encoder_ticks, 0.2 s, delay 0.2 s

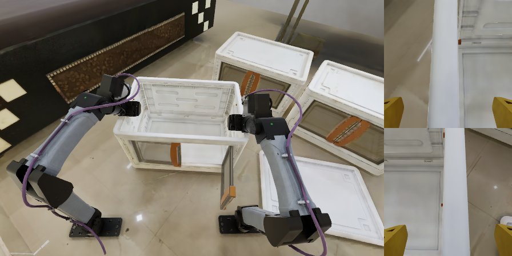R joints 4 72 83 -58 5 5, 330 -300 300, 69 -4 -72, -5 -100 1, 74. L joints -20 95 103 -56 -13 -11, 420 191 293, 69 -2 -73, -6 -100 -3, 74. Camera -114 -67 831, 61 -4 -79, -2 -100 3
2097,2864,2994,1392,2106,2105,74,1819,3132,3216,1414,1903,1918,74

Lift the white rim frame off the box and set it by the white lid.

2096,2864,2993,1395,2107,2105,74,1817,3120,3203,1426,1920,1920,74
